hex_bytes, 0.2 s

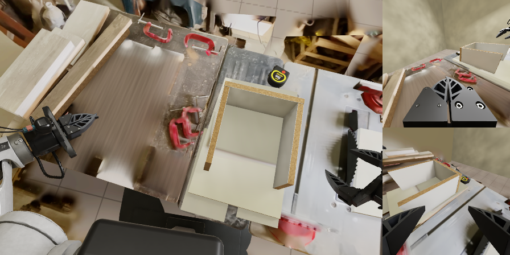R 380 620 121, -47 57 67, 82 -1 58, 89. L -262 615 247, 76 31 57, 58 9 -81, 0. Camera 801, 0 94 34, 100 0 0

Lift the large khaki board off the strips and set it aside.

7E78028378348037D60137F08468897A97F7828FFF
